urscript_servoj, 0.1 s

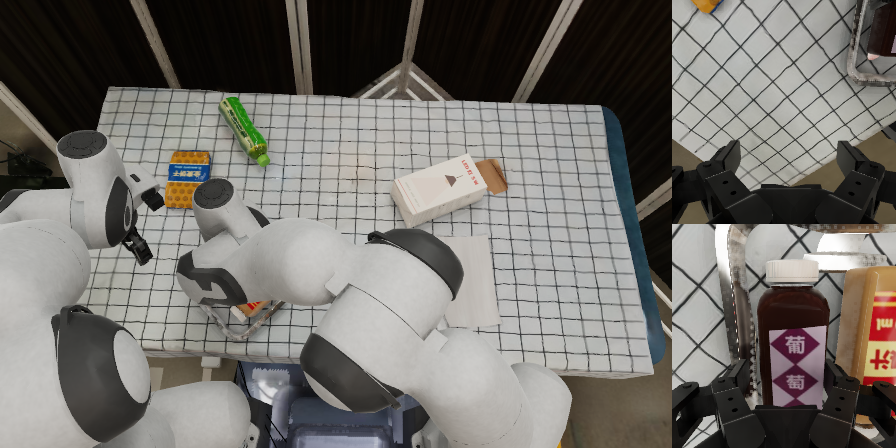R joints 58 32 -5 -115 15 146 39, 347 244 47, -9 6 -99, -67 -74 1, 63. L joints 14 -12 10 -152 18 135 7, 343 439 172, -15 13 -98, -66 -75 0, 85. Camera 5 -9 1133, 39 2 -92, 5 -100 -1
servoj([1.0154, 0.5592, -0.0796, -2.0021, 0.2698, 2.5398, 0.6782]) # right
rq_move(67) # right
servoj([0.2524, -0.2048, 0.1751, -2.6569, 0.3101, 2.3500, 0.1264]) # left
rq_move(1) # left

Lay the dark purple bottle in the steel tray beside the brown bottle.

servoj([0.9923, 0.5803, -0.0546, -1.9945, 0.3025, 2.5672, 0.6451]) # right
